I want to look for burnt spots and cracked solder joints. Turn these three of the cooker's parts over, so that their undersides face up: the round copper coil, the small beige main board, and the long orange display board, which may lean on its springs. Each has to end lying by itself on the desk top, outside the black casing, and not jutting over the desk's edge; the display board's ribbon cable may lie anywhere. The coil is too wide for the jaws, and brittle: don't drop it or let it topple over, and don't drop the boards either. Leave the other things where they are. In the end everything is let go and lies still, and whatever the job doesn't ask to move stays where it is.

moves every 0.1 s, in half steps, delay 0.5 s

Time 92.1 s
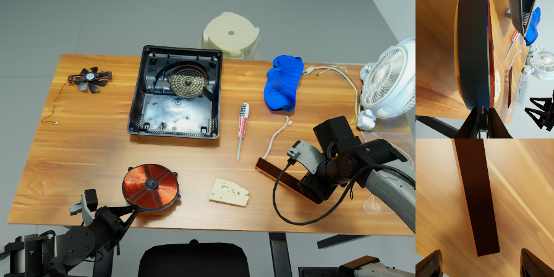C563 R572682309495599515566492574064 L461684291561547564533412533009

L494452499510504517491
L492432501520506527491
L488434504528508539491
L480450505531510546491
L470478504530510556491
L464492505529510561491
L464490505528510559491
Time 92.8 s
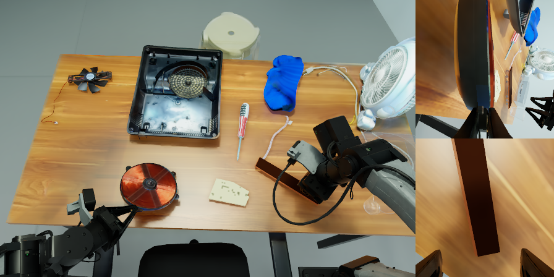C563 R572682309495599515566492574064 L461679291560547564537412530009

L467486507528510557491
L465484509530510554491
L465486511530512554491
L461488512528512557491
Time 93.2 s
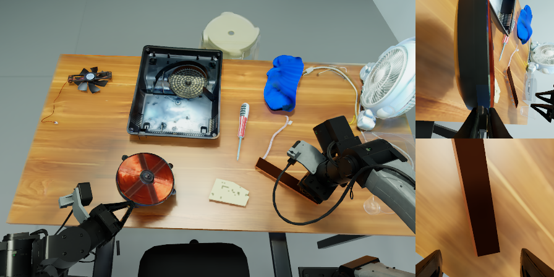C563 R572682309495599515566492574064 L460673291556548568552416517009

L461488512528512557491
L462486513528512557491
L460488514528512557491
L458490514526512559491
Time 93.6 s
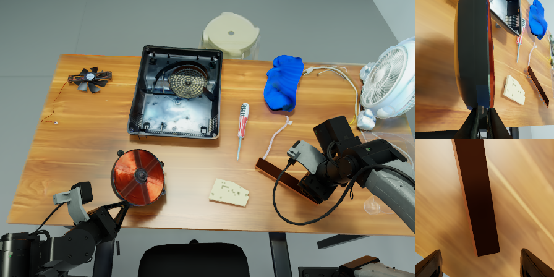C563 R572682309495599515566492574064 L456673292547552571574432501009

L456488514526512559491
L456488514524512559491
L454490517524510559491
L452490517524510559491
